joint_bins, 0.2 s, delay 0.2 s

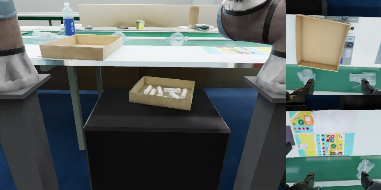R joints 44 -126 111 -93 -71 -41, 371 -451 413, 45 1 -89, 2 100 3, 87. L joints 60 -124 117 -105 -78 -28, 391 377 366, 42 -1 -91, -2 100 -2, 88. Camera -528 1 217, 91 1 -41, 2 -100 1

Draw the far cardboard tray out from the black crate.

128 128 128 128 128 128 254 106 134 137 123 134 103 255
